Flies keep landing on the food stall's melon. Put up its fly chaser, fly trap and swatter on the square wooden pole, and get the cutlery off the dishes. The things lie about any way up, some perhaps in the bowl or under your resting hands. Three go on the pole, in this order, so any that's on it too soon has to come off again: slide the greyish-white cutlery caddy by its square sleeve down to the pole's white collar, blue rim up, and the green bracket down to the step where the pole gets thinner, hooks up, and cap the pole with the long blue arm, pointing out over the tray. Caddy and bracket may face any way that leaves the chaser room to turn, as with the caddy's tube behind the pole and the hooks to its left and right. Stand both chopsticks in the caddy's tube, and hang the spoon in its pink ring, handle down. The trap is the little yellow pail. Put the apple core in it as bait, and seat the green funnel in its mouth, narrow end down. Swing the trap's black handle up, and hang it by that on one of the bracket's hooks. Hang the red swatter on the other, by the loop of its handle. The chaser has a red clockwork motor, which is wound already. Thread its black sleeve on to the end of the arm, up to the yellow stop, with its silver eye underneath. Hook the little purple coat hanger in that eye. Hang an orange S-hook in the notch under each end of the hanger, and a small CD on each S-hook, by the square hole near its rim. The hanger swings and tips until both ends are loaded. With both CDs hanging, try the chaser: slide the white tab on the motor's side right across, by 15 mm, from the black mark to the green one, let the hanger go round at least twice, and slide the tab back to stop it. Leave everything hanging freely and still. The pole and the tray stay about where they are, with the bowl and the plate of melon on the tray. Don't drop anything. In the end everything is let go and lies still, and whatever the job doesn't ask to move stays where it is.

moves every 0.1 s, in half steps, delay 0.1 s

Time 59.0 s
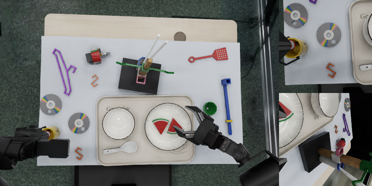C585 R553695240434557550553487584071e613612149 L438689224504600501492501400002e379597179

R628532498493538509500 L490502497498504506499
R626532498495538508500 L494500500
R606528498495532508500 L498498504
R588524497496526506500
R562516499498518504500e481514493
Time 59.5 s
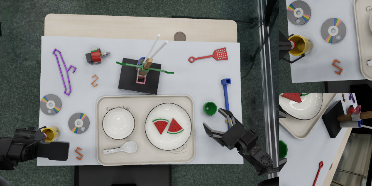C585 R583702239448555565577497564071e611612145 L436689223500600500489500401002e379597180

R542510501498512504500
R520504504500508502500
R506502504
R500500502
hold
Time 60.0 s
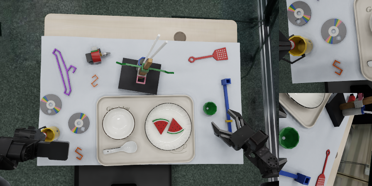C585 R590704239452554569582500558071e608614144 L436689223500600500489500401002e379597180

hold
L500518500
L500536500
L500544498500502500499
L500542496
L500528494
L500522496
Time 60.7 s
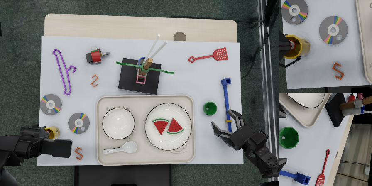C585 R590704239452554569582499558071e608614144 L436697224500600501488501401002e381601179

L500522498
L500522496
L500518496
L500514496
L500514498
